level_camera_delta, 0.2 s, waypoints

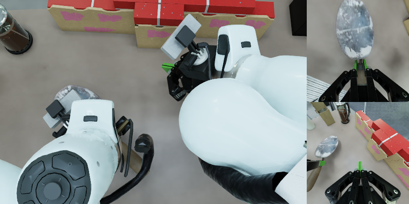R 28 519 221, -56 71 42, 56 -5 83, 0. L -103 580 71, -2 97 25, 68 -17 71, 23. Camera 650, -1 96 27, 100 1 0

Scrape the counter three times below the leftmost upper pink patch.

R472499500501496506501 L474499499500511498477
